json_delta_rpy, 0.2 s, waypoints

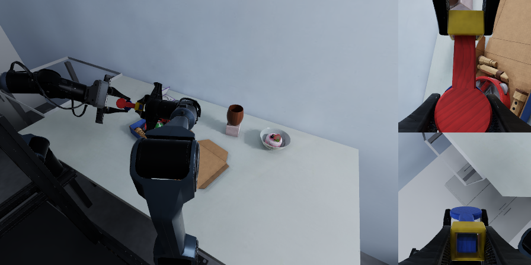R 269 35 262, 9 94 -33, -68 -19 -71, 26. L 262 109 251, 70 -45 -55, -67 -18 -72, 39. Camera -109 -429 657, 63 39 -67, 52 -85 0

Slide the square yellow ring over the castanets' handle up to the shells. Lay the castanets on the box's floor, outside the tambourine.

{"right": {"position": {"x": 2.1, "y": 10.6, "z": 0.2}, "rotation": {"roll": -0.3, "pitch": -0.9, "yaw": -0.2}, "grip": 0.13}, "left": {"grip": 0.26}}
